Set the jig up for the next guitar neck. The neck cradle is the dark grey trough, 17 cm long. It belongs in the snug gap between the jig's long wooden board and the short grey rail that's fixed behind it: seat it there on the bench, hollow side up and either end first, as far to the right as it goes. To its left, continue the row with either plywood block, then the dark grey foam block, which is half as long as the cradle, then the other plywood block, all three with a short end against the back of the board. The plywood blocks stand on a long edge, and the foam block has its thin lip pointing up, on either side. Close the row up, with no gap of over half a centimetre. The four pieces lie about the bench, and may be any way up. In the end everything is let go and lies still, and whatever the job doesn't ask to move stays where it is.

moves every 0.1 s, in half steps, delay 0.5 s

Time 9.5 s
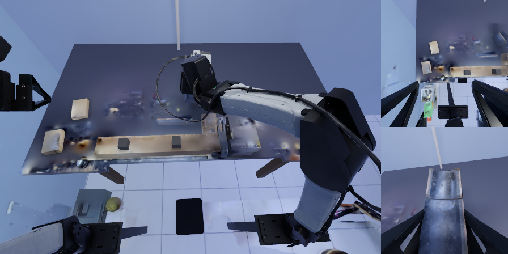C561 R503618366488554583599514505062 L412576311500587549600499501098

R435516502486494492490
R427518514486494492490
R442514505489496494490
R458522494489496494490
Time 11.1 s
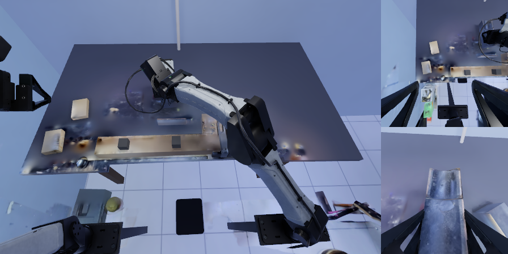C561 R478637372492573568599501512062 L412576311500587549600499501098

R480474500505500505490
R480474500505500505490
R482474499505500505490
R483474497505498505490
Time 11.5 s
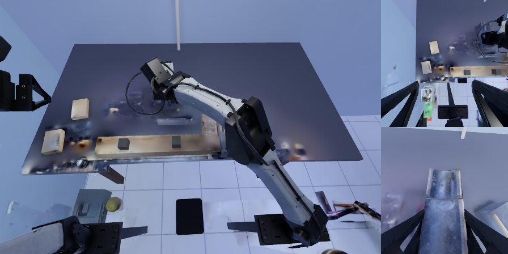C561 R478640372493574567599499512062 L412576311500587549600499501098

R483476497505498505490
R483476497505498505490
R483474497505500505490
R483474497505500505490
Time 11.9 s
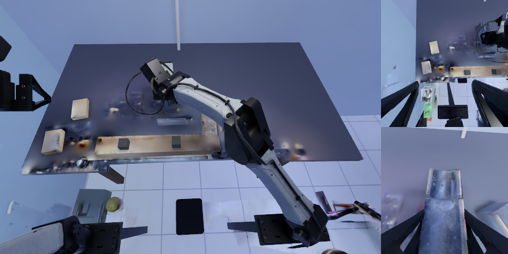C561 R478640372493574567599499512062 L412576311500587549600499501098

R483474497505500505490
R483474497505500505490
R483474497505498505490
R484476499505498505490
R488478500505500503490
R493478503505500503490
R494480503
R496488503
R496488503
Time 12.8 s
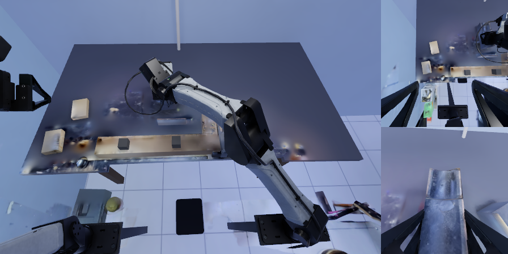C561 R477640372492574567599500512062 L412576311500587549600499501098

R496488503
R496488503
R496488503
R496488503
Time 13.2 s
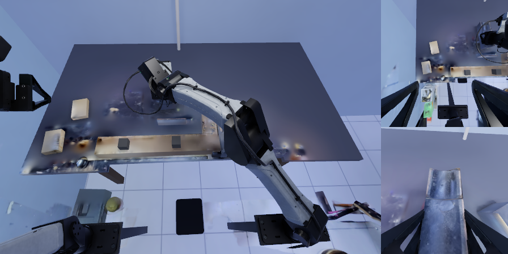C561 R476638372491574567599500512062 L412576311500587549600499501098

R496488503
R496488503
R496490501
R498492500
R498492500
R498510500
R500528498502502502490
R500540498
R501544496
R498526500
R495516505
R499510504
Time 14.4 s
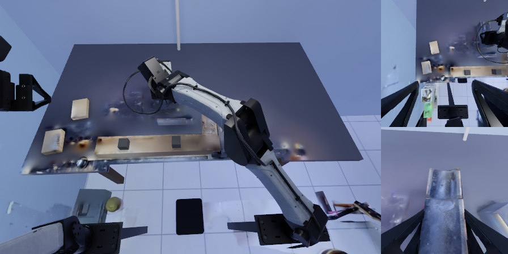C561 R476638372491573567599501512062 L412576311500587549600499501098

R500510502
R502508502500502500531
R504508499500502498531
R504504499500502498526
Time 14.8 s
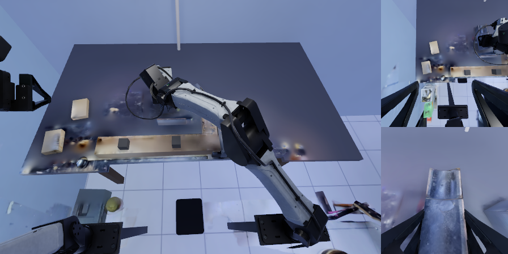C561 R476644371491574567599501512062 L412576311500587549600499501098

R506506497
R506510497
R507512497
R509502492
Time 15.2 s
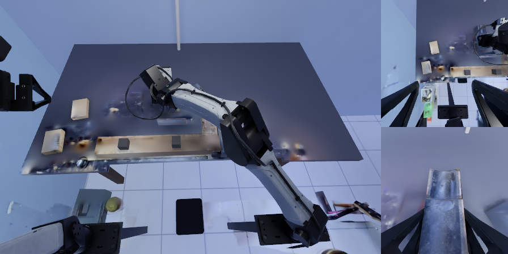C561 R476644372490573568599502512078 L412576311500587549600499501098

R512496486497502496500
R513486483
R517476481500502498500
R521460480502504500500
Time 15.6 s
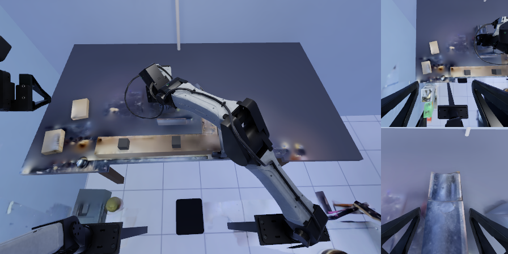C561 R475643372490572569599503512091 L412576311500587549600499501098

R523446481505504503500
R522436486507506507500
R522438486507506507500
R524446485507506507500
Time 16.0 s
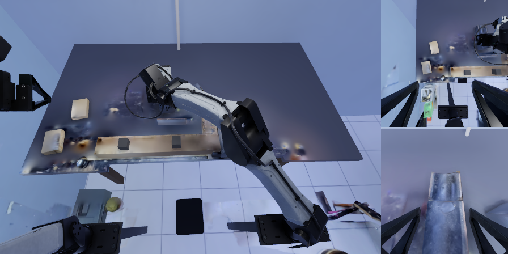C561 R475644371490573568599503512091 L412576311500587549600499501098

R528454485505506505500
R531456482505506505500 L516506511498500500500
R536452483505506507500 L534512520496498499500
R541448480505508507500 L551526535494496499500
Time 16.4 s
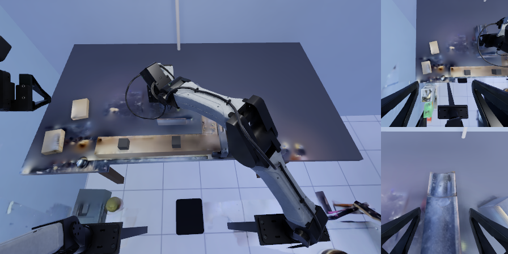C561 R477639369490572569599504511091 L412576311500587549600499501098

R545442481506508509500 L555538545492492499500
R542446486506508509500 L544538541492488499500
R544452486505510507500 L542544541492486499500
R546456485503510507500 L543544543494484501500
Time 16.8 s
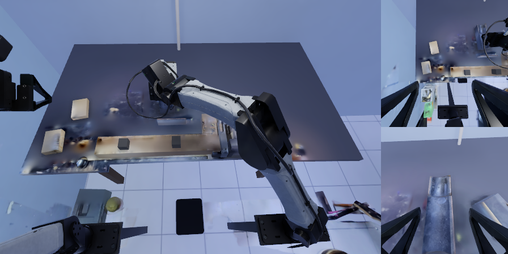C561 R480633367489570571599507509091 L415576312501587549600499499098

R554462484503510506500 L549548546492486501500
R567456479501512508500 L554552549492486501500
R575446478502514510500 L550552552492486501500
R581440475502516510500 L550550550494486501500
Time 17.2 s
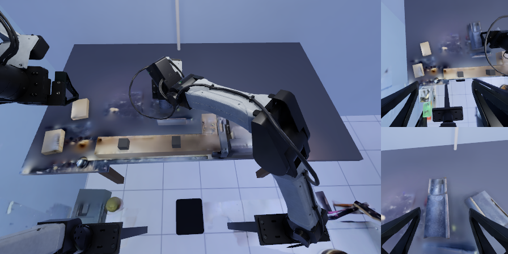C561 R483627364487568572599511508091 L424581317503589545600498497098

R584440472502516510500 L550548548494486501500
R588448467499516508500 L550544548496488501500
R593456464497516507500 L550542548496488501500
R574474472495512505500 L536526538500490500500
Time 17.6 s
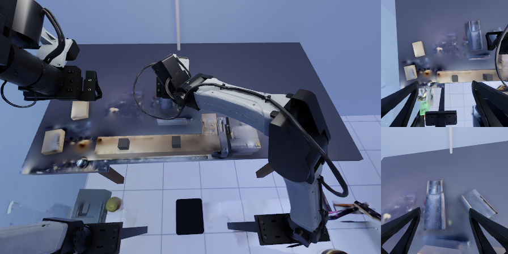C561 R489622361487567573599514504091 L434588324502591541600498499098

R579482467492512501500 L536524538500490500500
R584488462488512500500 L538528540500490500500
R595492454484514499500 L549536546498490500500
R578492461486510499500 L537532536496492503500
